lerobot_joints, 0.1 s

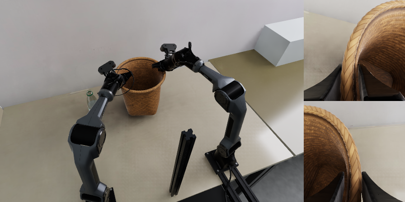R joints 20 104 -96 -1 47 21, 469 -153 281, 64 17 -75, 2 -98 -21, 21. L joints -32 100 -92 21 45 -52, 448 90 274, 71 -13 -69, 13 -94 31, 18. Camera -294 176 948, 63 -23 -75, -33 -94 1
{"right_j1.pos": 20.2, "right_j2.pos": 103.6, "right_j3.pos": -95.7, "right_j4.pos": -1.3, "right_j5.pos": 47.2, "right_j6.pos": 20.7, "right_grip.pos": 21, "left_j1.pos": -31.6, "left_j2.pos": 99.5, "left_j3.pos": -91.8, "left_j4.pos": 20.7, "left_j5.pos": 45.1, "left_j6.pos": -52.3, "left_grip.pos": 18}

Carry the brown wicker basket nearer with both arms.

{"right_j1.pos": 26.4, "right_j2.pos": 96.6, "right_j3.pos": -85.3, "right_j4.pos": -7.1, "right_j5.pos": 44.2, "right_j6.pos": 30.3, "right_grip.pos": 14, "left_j1.pos": -32.2, "left_j2.pos": 89.3, "left_j3.pos": -77.8, "left_j4.pos": 23.4, "left_j5.pos": 41.4, "left_j6.pos": -55.8, "left_grip.pos": 11}
